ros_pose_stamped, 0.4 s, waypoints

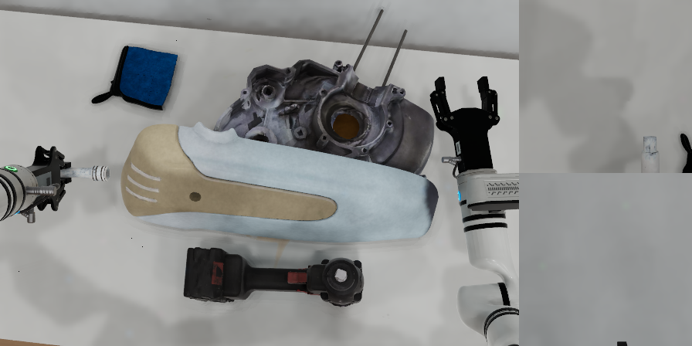R 546 -296 164, 99 10 2, 10 -99 -10, 62. L 386 300 153, 42 0 -91, 91 1 42, 15. Camera 170 -2 934, 28 1 -96, 4 -100 0
right_pose: {position: {x: 0.5463, y: -0.2958, z: 0.1644}, orientation: {x: -0.699, y: 0.000, z: -0.712, w: 0.072}}
right_gripper: {position: 0.0620}
left_pose: {position: {x: 0.3863, y: 0.3004, z: 0.1529}, orientation: {x: 0.685, y: 0.696, z: 0.151, w: 0.152}}
left_gripper: {position: 0.0150}

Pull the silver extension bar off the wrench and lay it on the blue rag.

left_pose: {position: {x: 0.5182, y: 0.2830, z: 0.1256}, orientation: {x: 0.671, y: 0.655, z: 0.241, w: 0.249}}
left_gripper: {position: 0.0000}
